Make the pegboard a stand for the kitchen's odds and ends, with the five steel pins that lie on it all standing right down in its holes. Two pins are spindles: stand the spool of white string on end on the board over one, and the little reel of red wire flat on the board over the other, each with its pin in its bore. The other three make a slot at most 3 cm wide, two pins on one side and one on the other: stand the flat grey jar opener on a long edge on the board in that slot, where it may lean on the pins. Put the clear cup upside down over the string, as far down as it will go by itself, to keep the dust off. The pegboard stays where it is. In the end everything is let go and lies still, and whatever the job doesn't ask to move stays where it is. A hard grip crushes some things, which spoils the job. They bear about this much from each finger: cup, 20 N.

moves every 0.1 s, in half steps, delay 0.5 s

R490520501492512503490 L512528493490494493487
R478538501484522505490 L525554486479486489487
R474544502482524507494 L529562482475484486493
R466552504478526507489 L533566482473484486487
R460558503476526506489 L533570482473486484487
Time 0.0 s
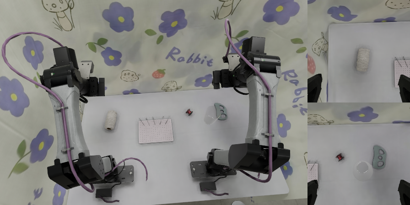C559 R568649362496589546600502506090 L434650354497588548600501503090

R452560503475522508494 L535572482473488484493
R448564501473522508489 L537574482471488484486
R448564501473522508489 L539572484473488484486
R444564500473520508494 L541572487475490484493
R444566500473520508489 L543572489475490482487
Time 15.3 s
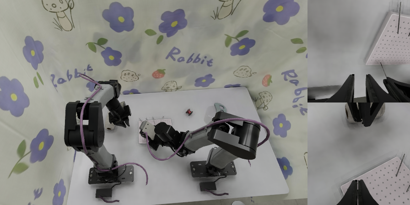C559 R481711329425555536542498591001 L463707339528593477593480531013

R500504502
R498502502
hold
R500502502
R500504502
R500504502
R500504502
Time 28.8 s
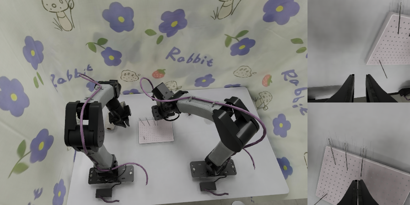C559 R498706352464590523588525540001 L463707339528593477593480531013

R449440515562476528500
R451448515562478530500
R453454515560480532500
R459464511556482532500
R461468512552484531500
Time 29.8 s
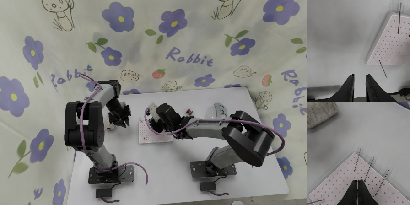C559 R490707345439565545563506577001 L463707339528593477593480531013

R485474509517500513500
R485472509515500513500
R487476509513502511500
R489480509509502509500
R492484507509502509500
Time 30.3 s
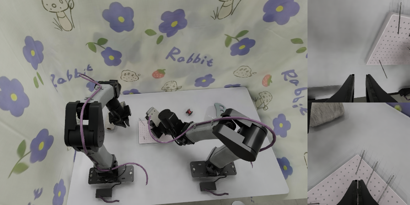C559 R489710344435560547559502581001 L463707339528593477593480531013

R491482509509502509500
R491480509509502509500
R489476511509502509500
R489476509509502509500
R489476509509504509500
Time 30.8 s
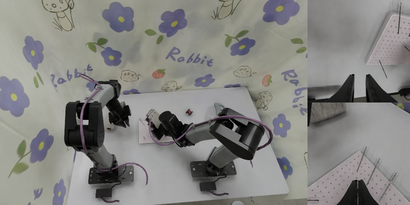C559 R490711343435560546558501581001 L463707339528593477593480531013

R489476511509504509500
R489476511509504509500
R491480509507502508500
R494484508506502506500
R496490504
R498496502
hold
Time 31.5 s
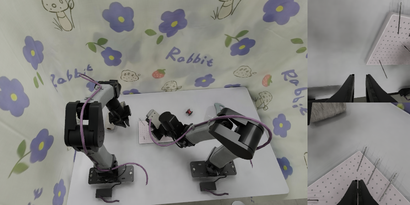C559 R489711344434558548559499581001 L463707339528593477593480531013

hold
hold
hold
R500504498498500500490
R500506498
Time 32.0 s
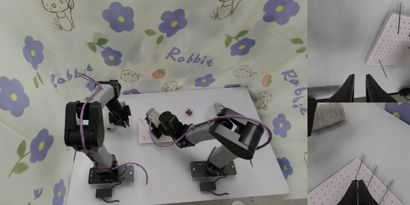C559 R488709345433555550559499581001 L463707339528593477593480531013

R500508498
R500512498
R500512498
R500512498
R500506500
R500504500
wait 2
R500504498
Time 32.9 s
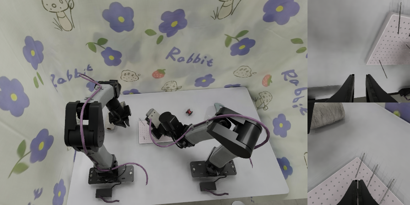C559 R489710345433556550559499581001 L463707339528593477593480531013

R500504498
R500504498
hold
hold
hold
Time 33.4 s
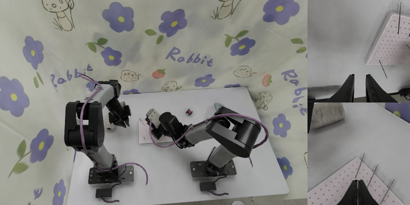C559 R489710345433555550559499581001 L463707339528593477593480531013

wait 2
R500500500
R498502500
R500504500
R500504502
R500502502
R498502502
hold
R500504502
R500506500
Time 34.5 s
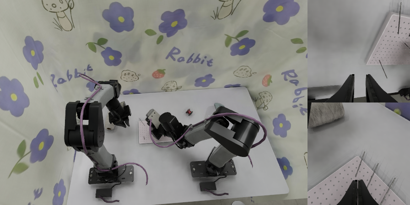C559 R489711345434556550560499580000 L463707339528593477593480531013

R500506500
R500506500
R500504500
hold
hold
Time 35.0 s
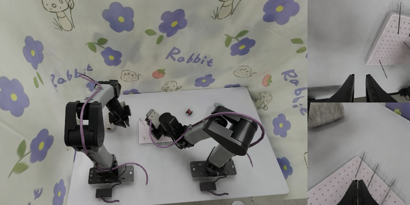C559 R488712345433555550560499580000 L463707339528593477593480531013

hold
hold
R498496502504500504500 L515506519492486505500
R494490504507500510500 L528512540481472509500
R496490504509500513500 L542520561475468510500
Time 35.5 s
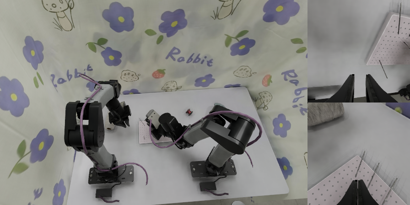C559 R488713345433555550560499580000 L463707339528593477593480531013

R496488504509500513500 L550524569473466512500
R494486504507500510500 L537514544479472509500
R496488504507500508500 L536514536480476507500
R496492502507500508500 L536516534478476507500
R500498500506500506500 L536526540480480505500
R500500498 L534532534482482503500
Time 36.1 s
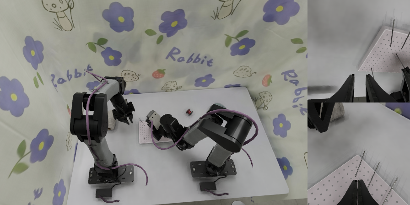C559 R489713345432552551560499580000 L468710348526592471590488542013

R502500500502500502514 L521528513484486503500
R502504500500500500513 L514526505488490501500
R502504500500500498509 L508516499490494501500
L508508499494496500500
R504502498498500496500 L508502501
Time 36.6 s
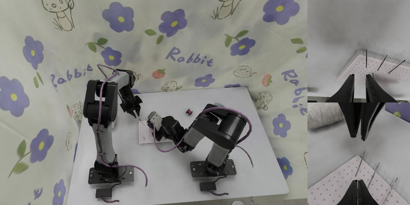C559 R489714344430549552559499580000 L474716357525590465585497553013

R506502496496500494500 L508500501
R512496493493500490500 L508498501
R517488489489500485500 L508500501
R523474485485496485500 L506500500
R529470482479494483500 L504500498
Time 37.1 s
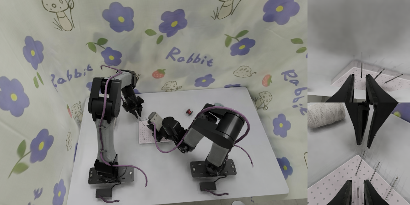C559 R489714344430549552559499580013 L475720358525589462583501555013

R550476477471490482510
R566488472465486480510
R584510465461484480513
R591524458457480477508
R575528457463478482500
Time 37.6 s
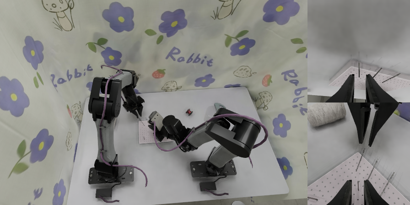C559 R491709342431553549559500581013 L476719358526589462583500556013

R573524458465478484516
R572516462467478488516
R570506468471480490509
R572502474474482492500
R568502476476484493500
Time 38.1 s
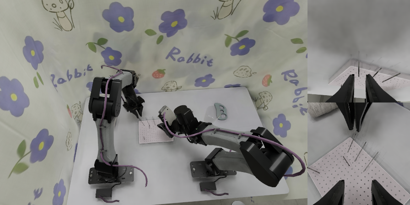C559 R507707342436566538559511580030 L476719358526588461583500556013

R562504478478486495500
R551502481480488495500
R539500482484488497500
R529494486486488499500
R523494487488490501500
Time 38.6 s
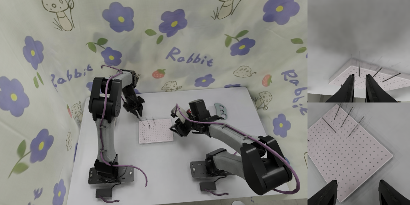C559 R523710341441576525559520578046 L476719358526588461583501556013

R517490489490492501500
R510488493492494503500
R508486495494498504500
R508486499494500506500
R508486501494502506500
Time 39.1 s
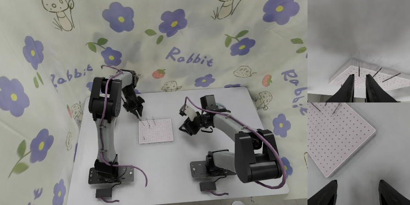C559 R533712341445581518560524576046 L476719358526588461583501556013

R506486502494502506500
R500486498496498506500
R498486494496498506500
R497486492496496506500
R497486492496496506500
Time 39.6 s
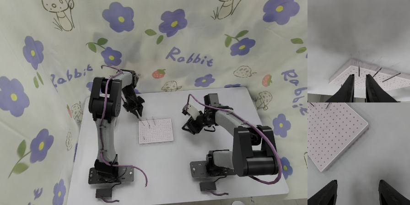C559 R536712343446582517562525575046 L476719358526588461583501556013

R495486492496496506500
R495486492496496506500
R494488494496496506500
R497492492
R498498494
R498500496
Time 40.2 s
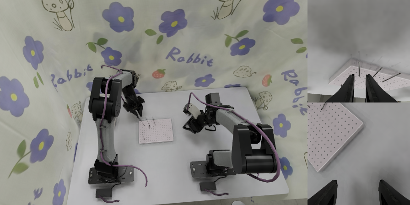C559 R537712343446582517562525574046 L476719358526588461583501556013

hold
hold
hold
hold
L500508502
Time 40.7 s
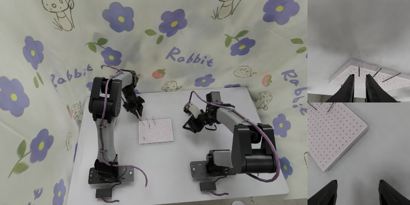C559 R536711343443581515560528575046 L476719358526588461583501556013

L502516506502500498500
L502520506
L500524506
L500518504
L500518500
L498522498
L498520494
L497522492498498500500
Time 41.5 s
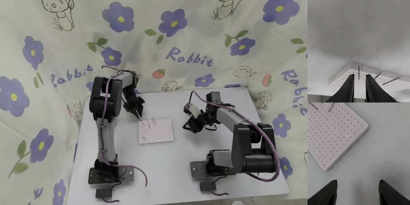C559 R536711343443581515560528575046 L476721358526588461583501556013

L497522488
L497518490
L497514492
L498510496
L498508496
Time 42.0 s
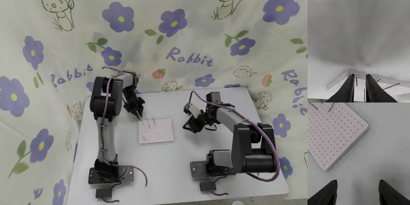C559 R536711343443581515560528575046 L476723359526589462583500556013

L498508494
L498506494
L498504496
hold
hold
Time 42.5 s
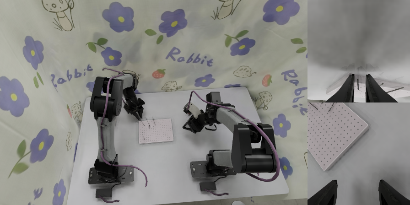C559 R536711343443581515560528575046 L476725358526589462583500556013

hold
hold
L500498500498498500495
L500498500498498500495
L500498500498500500495
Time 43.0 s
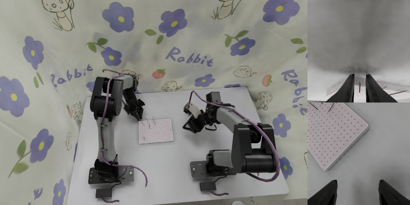C559 R536711343443581515560528575046 L476726357526589462583500556013

L500498500498500500495
hold
hold
hold
hold
L500488504506504500505
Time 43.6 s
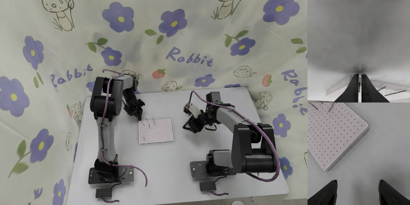C559 R536711343443581515560528575046 L476726357527588461583500556000

L500476504510508501500
L501464508520516499500
L503452512530522498500
L505440514542528497500
L509438515548534495500
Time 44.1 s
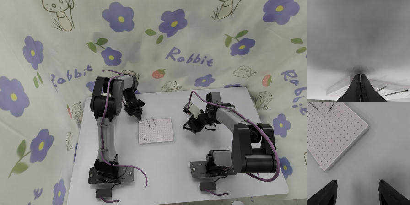C559 R536711343443581515560528575046 L476726357527588461582500557000

L511440517552536495500
L511442519552538497500
L511444519554538497500
L511444519554538497500
L515446519556536496500
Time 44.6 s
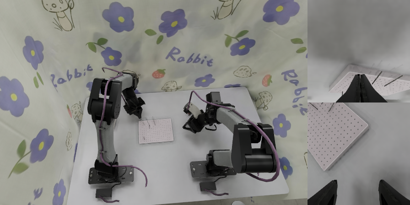C559 R536711343443581515560528575046 L477719357526592470587492548000

L521448523558536496500
L533456522560536496500
L543462523562534496500
L553470519565534494500
L557472520565532494500
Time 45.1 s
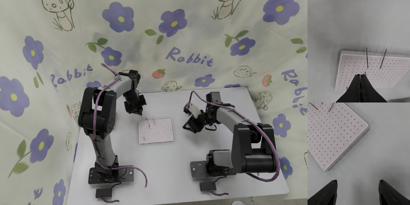C559 R536711343443581515560528575046 L479709358525596490594478526000

L561472518565532492500
L563470520567530492500
L565468520567530490500
L567466520569530490500
L569462520569530488500
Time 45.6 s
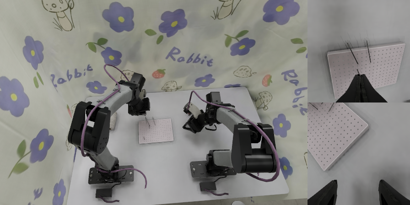C559 R536711343443581515560528575046 L487705354528596510596472499000

L571458520569530486500
L571454520569530486500
L573450521571528484500
L573448519571528482500
L571446516571530480500
